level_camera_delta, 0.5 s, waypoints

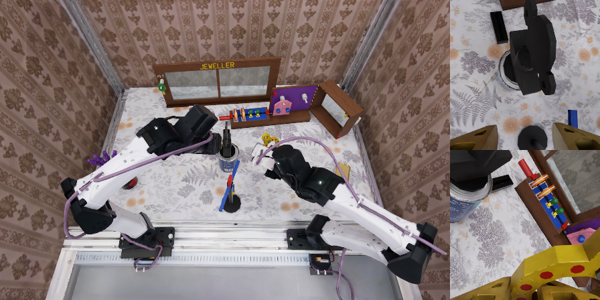R 116 716 401, -32 56 77, 47 -61 64, 15. L -72 654 411, 30 81 50, 95 -22 -21, 34. Camera 947, -3 86 50, 100 4 0

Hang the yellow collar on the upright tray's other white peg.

R549527539514515515485 L530499530529479512499
